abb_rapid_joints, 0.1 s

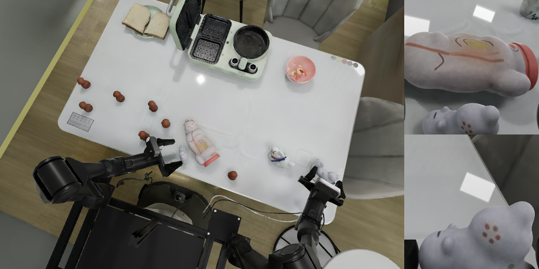R joints -45 99 -33 -36 -45 9, 353 -508 111, 88 -29 -38, -24 -95 18, 76. L joints -30 96 -14 25 -58 -20, 247 62 82, 56 -73 -39, -71 -67 23, 83. Camera 177 -74 944, 20 7 -98, 34 -94 0
T_ROB_R: MoveAbsJ [-44.6,99.3,-32.8,-36.4,-45.0,8.6], vmax, fine, tool0;
T_ROB_R: g_MoveTo 76.1;
T_ROB_L: MoveAbsJ [-30.1,95.9,-13.5,24.7,-57.7,-20.2], vmax, fine, tool0;
T_ROB_L: g_MoveTo 82.7;

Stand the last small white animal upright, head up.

T_ROB_R: MoveAbsJ [-55.6,113.2,-34.1,-39.9,-64.0,0.6], vmax, fine, tool0;
T_ROB_R: g_MoveTo 35.0;
T_ROB_L: g_MoveTo 83.6;
